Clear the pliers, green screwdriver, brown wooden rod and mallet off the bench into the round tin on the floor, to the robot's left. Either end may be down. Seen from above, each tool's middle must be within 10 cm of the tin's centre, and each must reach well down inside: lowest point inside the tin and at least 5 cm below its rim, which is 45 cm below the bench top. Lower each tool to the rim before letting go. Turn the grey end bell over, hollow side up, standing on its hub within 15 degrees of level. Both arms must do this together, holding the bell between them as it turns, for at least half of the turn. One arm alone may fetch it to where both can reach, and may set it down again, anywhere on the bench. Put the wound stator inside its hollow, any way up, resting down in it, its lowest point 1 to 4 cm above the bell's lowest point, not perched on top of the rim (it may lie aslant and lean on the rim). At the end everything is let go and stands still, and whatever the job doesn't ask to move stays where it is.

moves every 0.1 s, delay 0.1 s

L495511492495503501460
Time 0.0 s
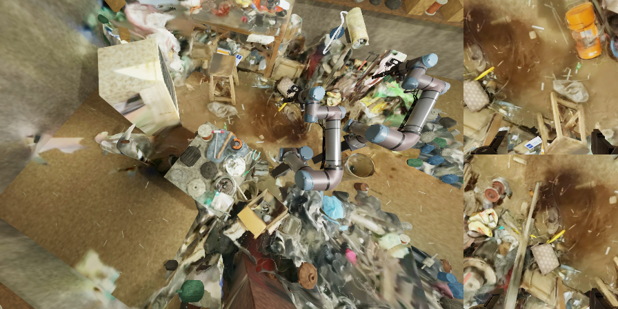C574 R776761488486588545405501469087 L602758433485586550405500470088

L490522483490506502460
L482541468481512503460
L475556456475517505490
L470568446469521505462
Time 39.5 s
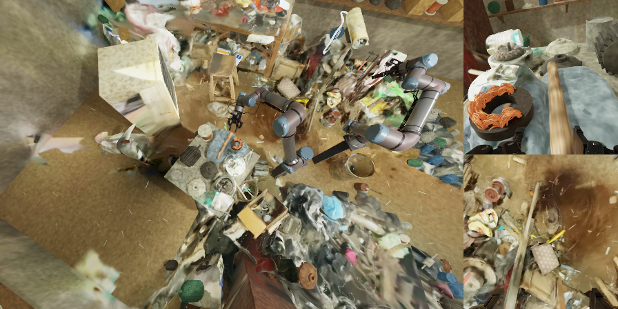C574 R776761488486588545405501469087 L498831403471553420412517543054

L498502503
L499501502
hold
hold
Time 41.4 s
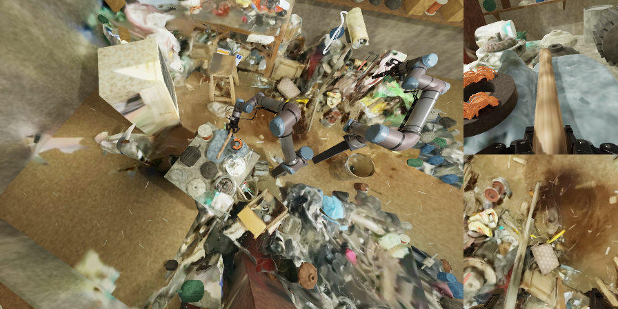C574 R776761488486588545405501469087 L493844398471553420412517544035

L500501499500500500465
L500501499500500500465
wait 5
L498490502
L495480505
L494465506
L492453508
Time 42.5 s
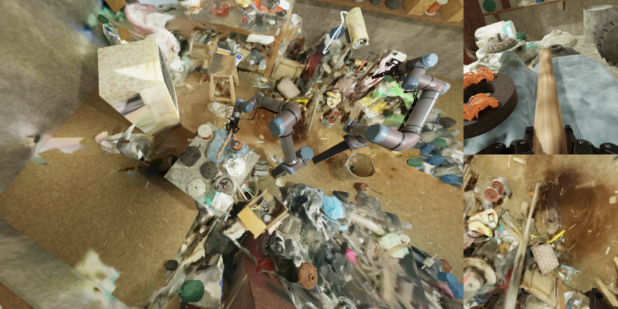C574 R776761488486588545405501469087 L493843398471552420412518544035

L499435500501498501490
L506422493501497501490
L529428474503492504490
L551439457506487506490
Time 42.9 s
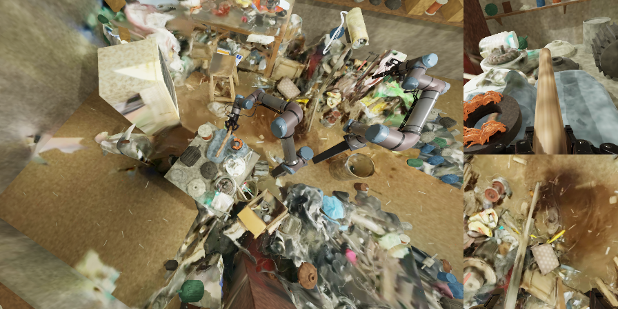C574 R776761488486588545405501469087 L493828397472553420411517542035

L570454443508483507490
L583466434509481508490
L589475428510479508490
L591481424511478509490
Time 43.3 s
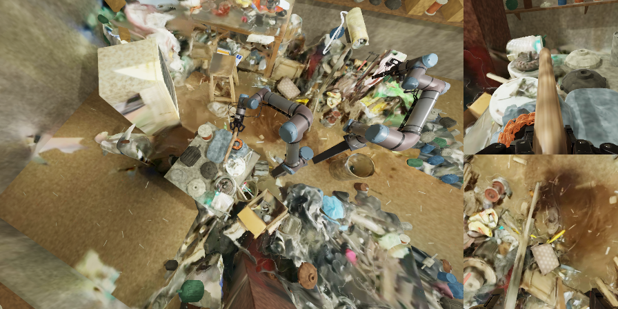C574 R776761488486588545405501469087 L510817384480556420405509530035

L588488418514476508490
L585494414516475508490
L577502408520474507490
L571508404523474507490
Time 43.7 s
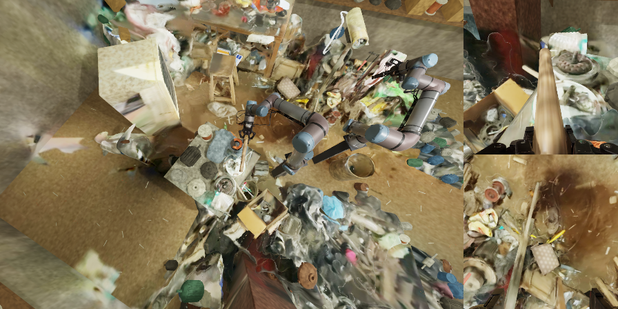C574 R776761488486588545405501469087 L531814364492565424401501511035

L565513401525474506490
L561517399527474506490
L559519399528474506490
L557519398528474506490
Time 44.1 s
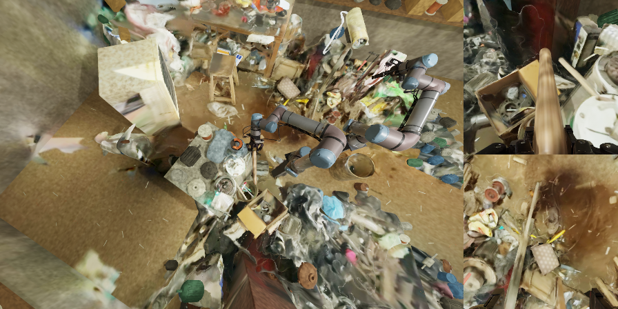C574 R776761488486588545405501469087 L546818339504579439401496489035

L554525399529474507490
L551530400530473507490
L542546407530473509490
L533560413530473511490
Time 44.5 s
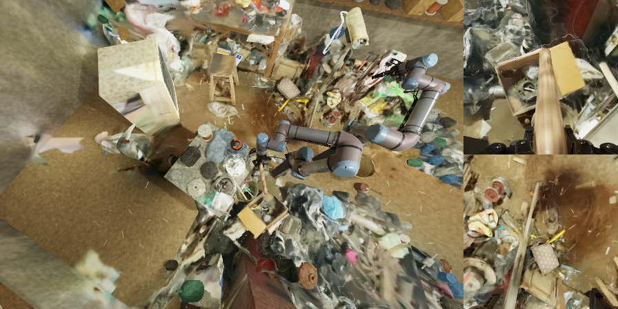C574 R776761488486588545405501469087 L559825314511592462406497466035

L518578429527475513490
L506592442525477515490
L494602456522479515490
L486608466520480516490
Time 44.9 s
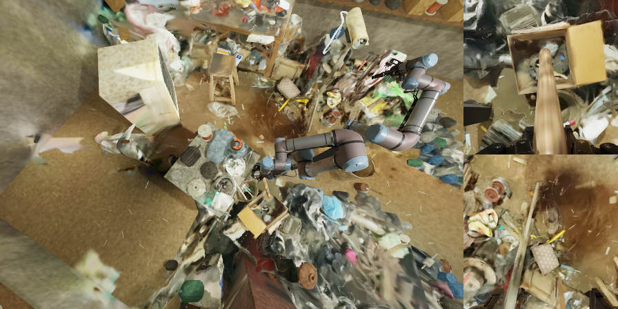C574 R776761488486588545405501469087 L562844298507599486416498446035

L482612473519481515490
L479613477518482515490
L478614479517482515490
L477615479517482515490
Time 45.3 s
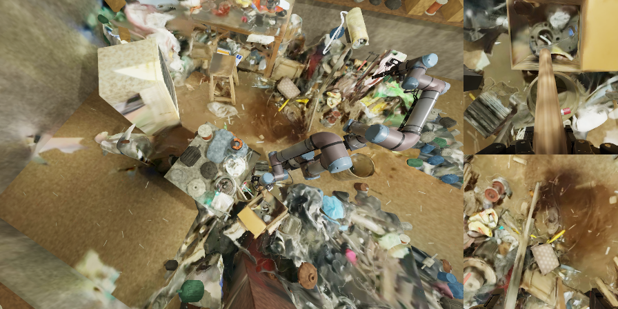C574 R776761488486588545405501469087 L557872291495600502426498433035

L474614480516483514490
L470613481515484513490
L460607482511488511490
L453603484508491508490
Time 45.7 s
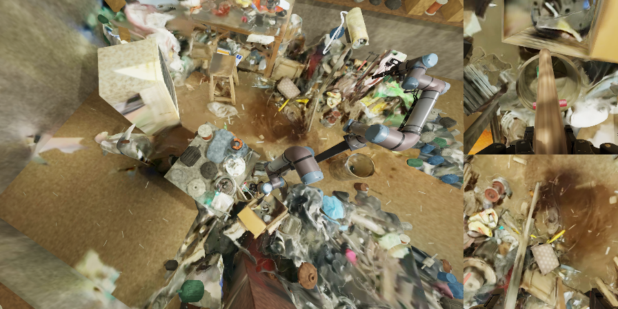C574 R776761488486588545405501469087 L551899287483598513436499423035

L454595487505495505490
L457588489503497503490
L467582492
L476578494
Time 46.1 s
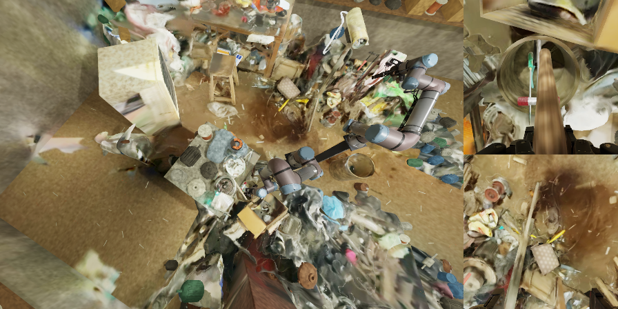C574 R776761488486588545405501469087 L540922283479596517439500421035

L485575496
L490574497
L494573498
L496573498
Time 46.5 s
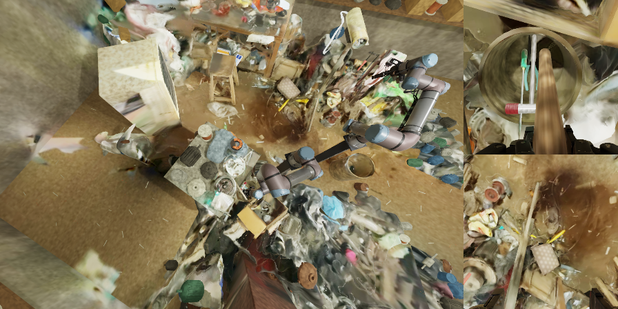C574 R776761488486588545405501469087 L537940282478596517440500420035

L497567498
L497560498
L498543498500500500535
L498527499500500500535
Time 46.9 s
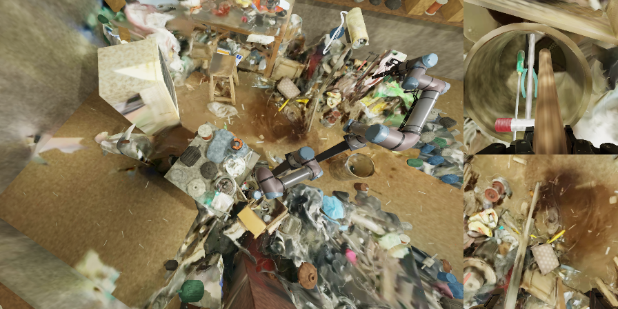C574 R776761488486588545405501469087 L536956282478596517440500420035

L498515499500500500535
L498507499500500500535
L498503499500500500529
L499501499500500500514
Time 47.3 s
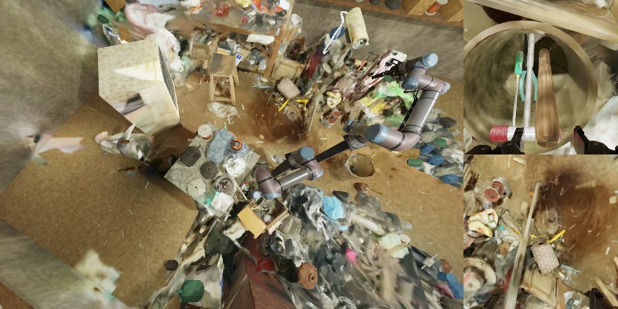C574 R776761488486588545405501469087 L536959282478596517440500420070

hold
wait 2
L507489503
L516478506
L530456511
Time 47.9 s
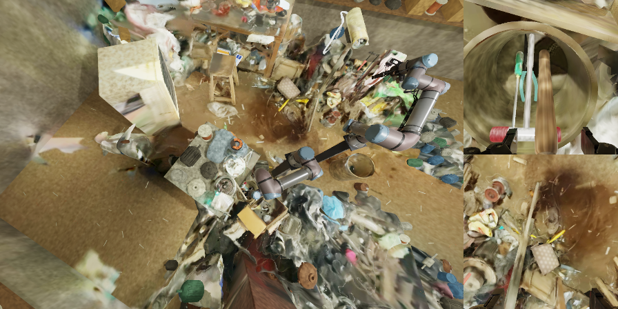C574 R776761488486588545405501469087 L538959282479596517440501420070

L540437514
L545418516497503499500
L547403517496505498500
L540390516493509496500
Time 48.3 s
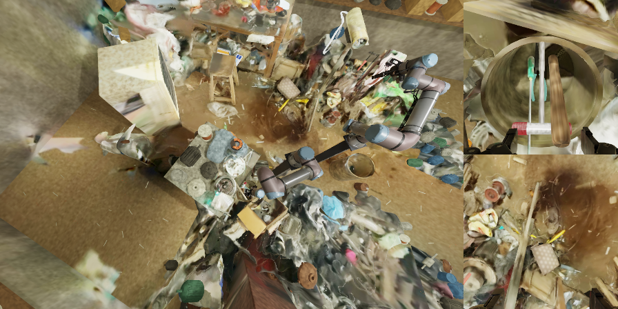C574 R776761488486588545405501469087 L547943285479597516439500421070

L532381516491513494500
L526375515489515492500
L522372515487517491500
L520370514487517490500
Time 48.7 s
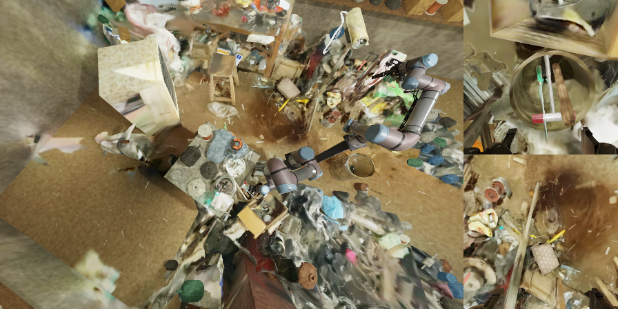C574 R776761488486588545405501469087 L554914289486598511431498428070

L519369514486518490500
L518369514486518490500
L518369514486518490500
L517369514486518490500
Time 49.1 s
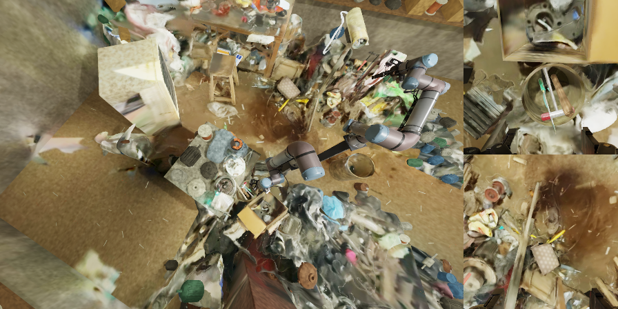C574 R776761488486588545405501469087 L558883292496600501421497439070

L517368514486518490500
L503369516487517491500
L491371518489515491500
L463385523492511494500
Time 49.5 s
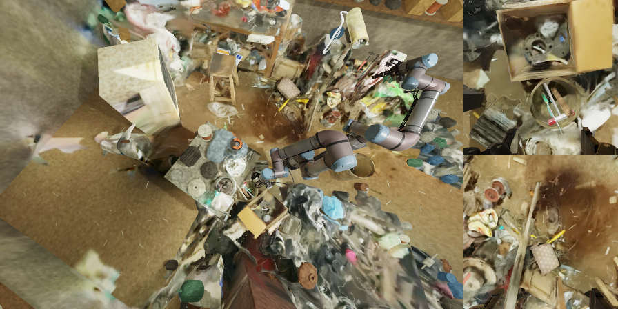C574 R776761488486588545405501469087 L560852296504599489412498452070

L439400527496507496500
L415423531500502499500
L397442533503498501500
L386457534506495503500
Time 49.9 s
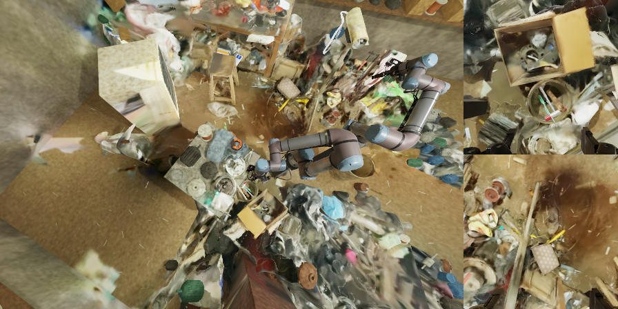C574 R776761488486588545405501469087 L545829302506599486410499456070

L379467535507493504500
L375473535508492504500
L374476535508492504500
L373485534507492504500
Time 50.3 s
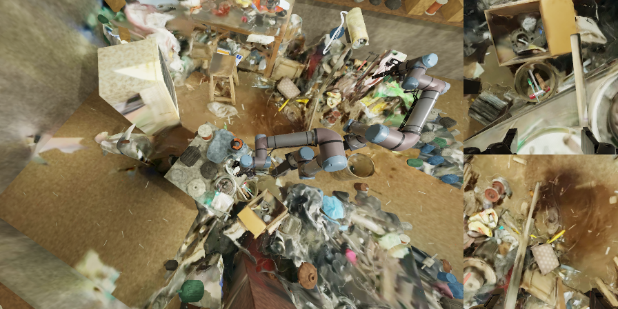C574 R776761488486588545405501469087 L515821310504600492413500451070

L373492534507493504500
L378505532506494503500
L383515530505495503500
L390528528503497502500
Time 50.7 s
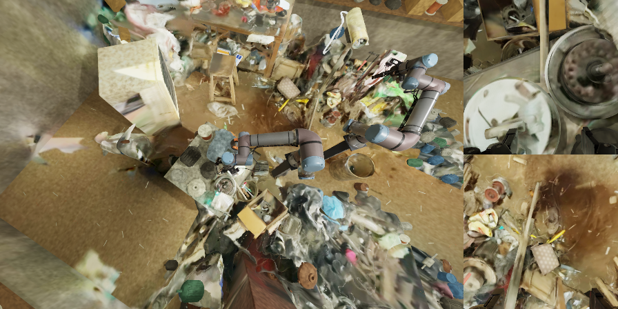C574 R776761488486588545405501469087 L485820317501600498416500446070

L396538526502498501500
L403545524
L408549522
L423544519
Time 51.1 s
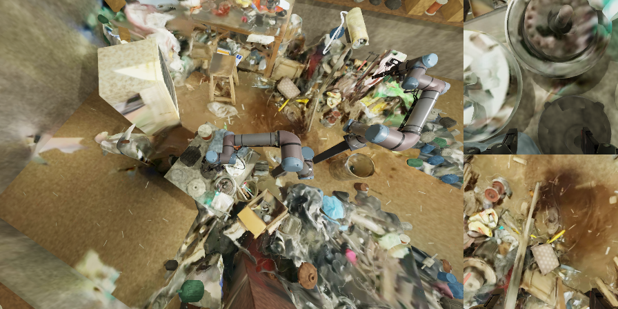C574 R776761488486588545405501469087 L460829323500600500417500445070

L436539516
L456527511
L473517508
L485509505
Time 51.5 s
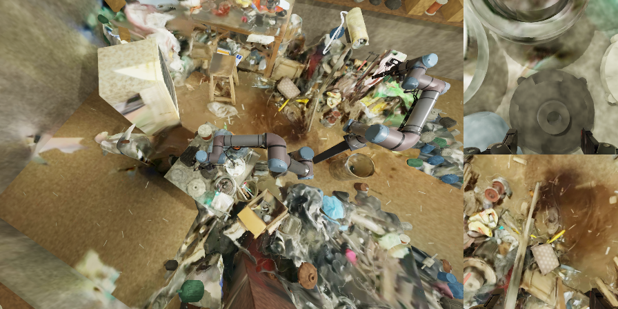C574 R776761488486588545405501469087 L446838326500600500417500445070

L493504503
L496502502
L498500502
L499500502
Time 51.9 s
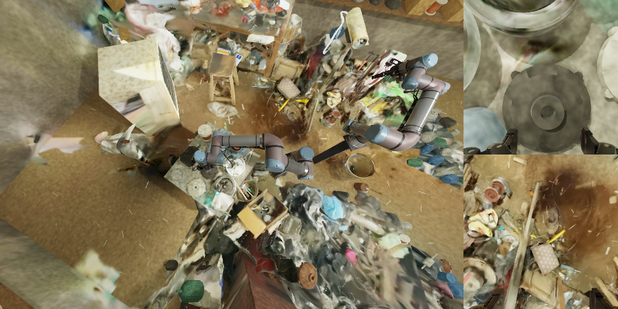C574 R776761488486588545405501469087 L445839326500600500417500445070

L499500502
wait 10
L503511496
L505522493
L506531491
L507537489
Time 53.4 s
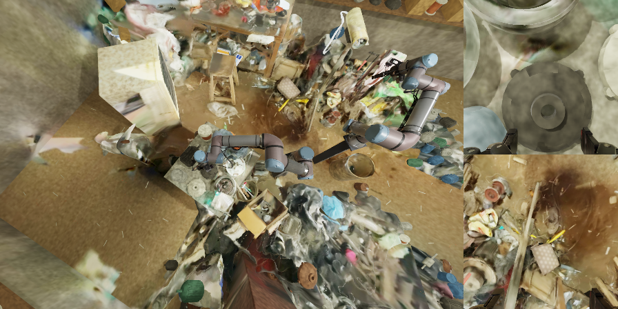C574 R776761488486588545405501469087 L445842327500600500417500445070

L506534491
L505530493
L503526495
L502523496
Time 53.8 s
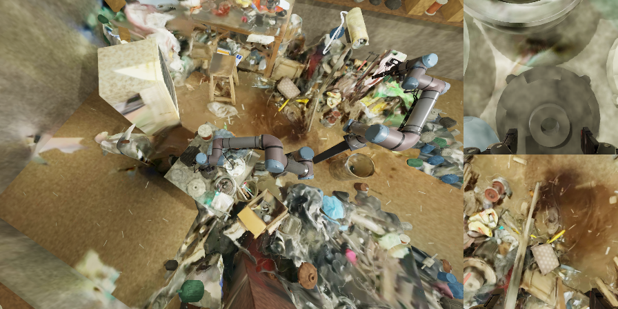C574 R776761488486588545405501469087 L446849325500600500417500445070

L501517497500500500460
L501511498500500500460
L501507498500500500460
L501504499
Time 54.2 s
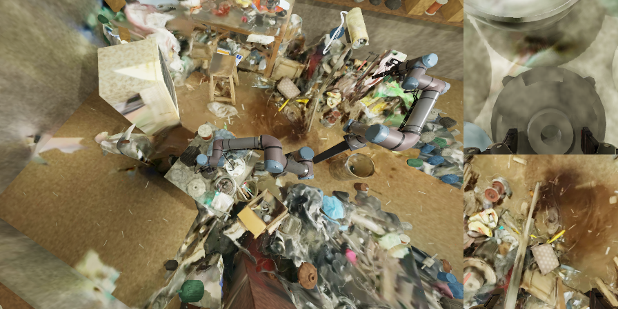C574 R776761488486588545405501469087 L446853324500600500417500445056

L501502499500500500460
L502502499500500500460
L502502499500500500460
L502502499500500500460
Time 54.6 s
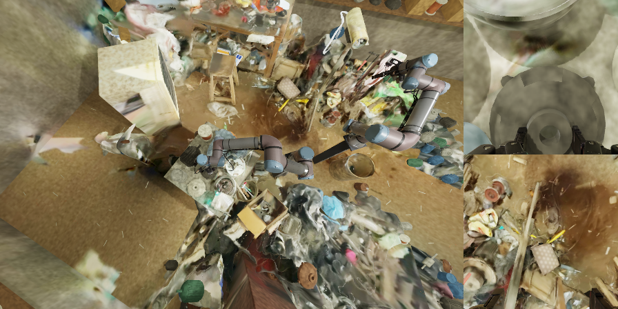C574 R776761488486588545405501469087 L446853324500600500417500445050

L502502499
L502502499
L502502499
L502488499
L502474499
R491504500495498503462 L502454499
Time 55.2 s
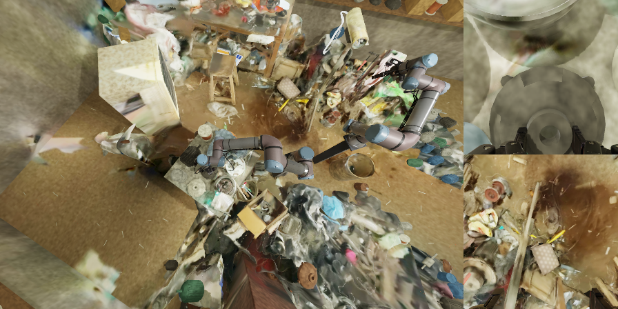C574 R776761488486588545405501469087 L446853324500600500417500445050

R482508499490497507462 L500434499
R467515498481494513462 L502420503500501501490
R454521497473492518490 L506415507500503501490
R444523495466491521471 L518414520500508501490
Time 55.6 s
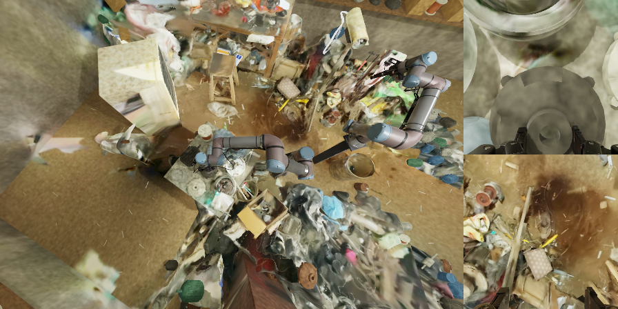C574 R771764487479591535406491466063 L447839324501600500417501445050

R437524493462490523487 L529415533500512501490
R433522490458490523500 L542420547500518501490
R431519487457490523500 L553427559500522501490
R431515485455491521500 L562434567501525501490
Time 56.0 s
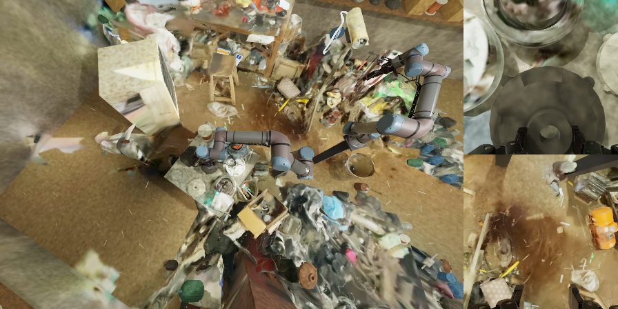C574 R756770486459591502414462466050 L454819333500600500411500454050

R431511484454492519500 L567439573502527501490
R431506483452493517500 L570444576503528502490
R432503483452493515500 L572447578504528502490
R432500483451494512500 L574451580505528503490
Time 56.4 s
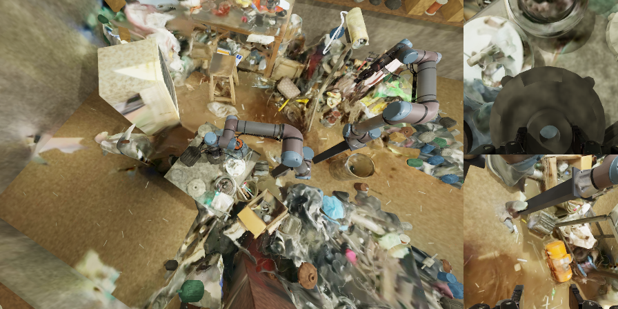C574 R739772482446577466424438480050 L470805351500600502403500475050

R433497484450494510500 L575454581506528504490
R433495486450494506500 L575457581507528504490
R433494488449494504500 L575458582508528505490
R432494491449495501500 L575459582508528505490
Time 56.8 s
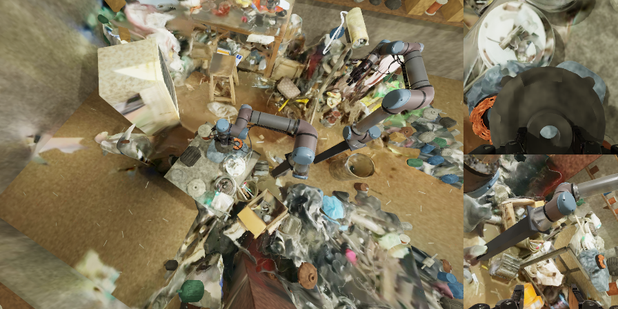C574 R723772478444552436430429505050 L488795371498600507400498499050

R432494493449495499500 L576459582508528505490
R431496495449495496500 L577461582509528505490
R430497498450495493500 L578463581509528505490
R428500500450495490500 L581468580509528506490
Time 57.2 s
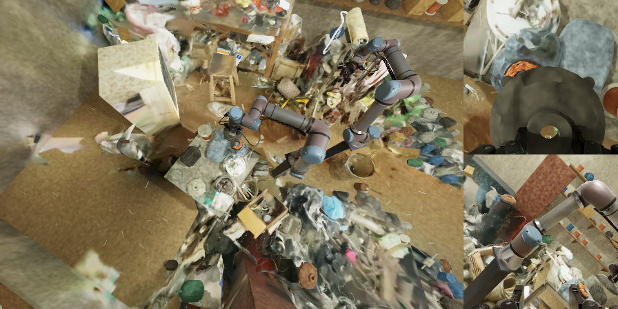C574 R707770476447520417428437531050 L506786391497599514403494521050

R426503501451494488500 L584472578509528506490
R424508503451494486500 L588480575509529507490
R422512503452493484500 L591487573510529508490
R419519503453493481500 L594496569510529509490
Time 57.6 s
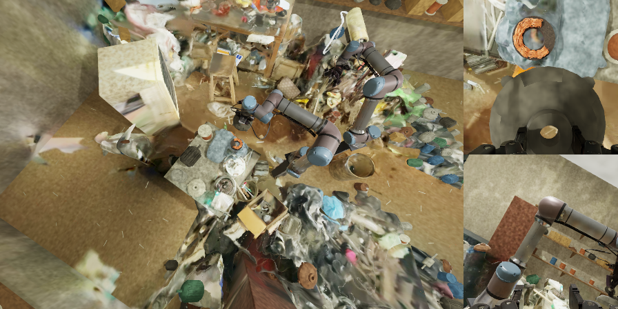C574 R689771476452490413421461548050 L526780410497597522411487543050

R417524503454493479500 L597503566511529510490
R415531501455492477500 L599511561511528511490
R413537499456491475500 L601517557511528512490
R411545496458490473500 L602523553512528512490
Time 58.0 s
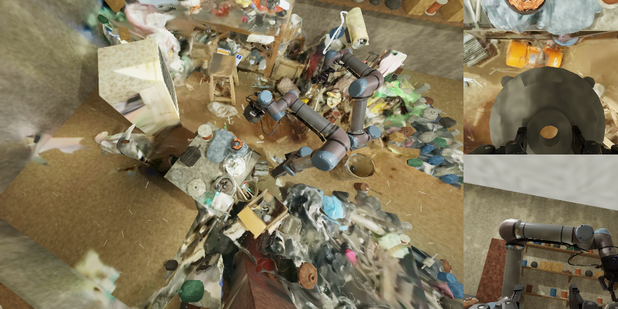C574 R669777477453465419414495551050 L549781427495595531425476561050

R410551493459490472500 L602527550512527513490
R411558488461489470500 L602530548512527512490
R412563484462489470500 L602531548512527512490
R417565481465489470500 L597530545511526512490
